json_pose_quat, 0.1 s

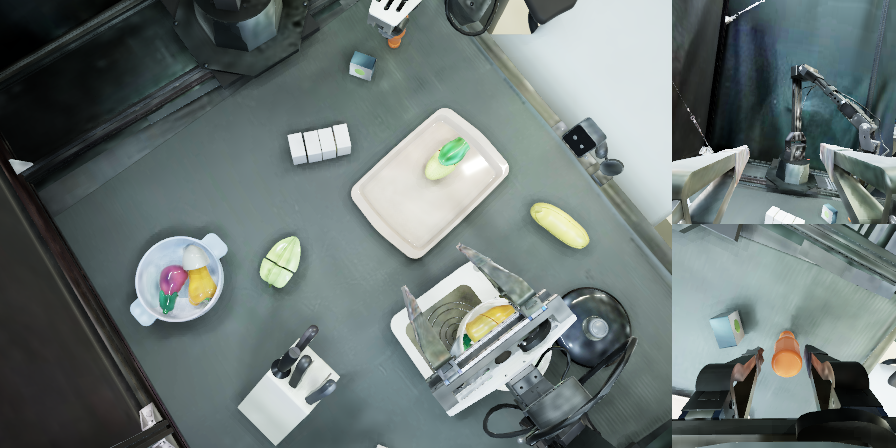R -180 -305 64, 0 1 -100, -91 -40 0, 40. L 49 38 270, 7 -97 25, -99 -3 15, 60. Camera 161 26 758, -12 -17 -98, -82 57 0
{"right": {"position": [-0.180, -0.305, 0.064], "rotation": [0.003, -0.838, 0.546, 0.001], "gripper": 0.040}, "left": {"position": [0.049, 0.038, 0.270], "rotation": [0.582, 0.480, -0.380, 0.536], "gripper": 0.060}}

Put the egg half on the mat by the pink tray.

{"right": {"position": [-0.179, -0.304, 0.063]}, "left": {"rotation": [0.582, 0.479, -0.379, 0.537]}}
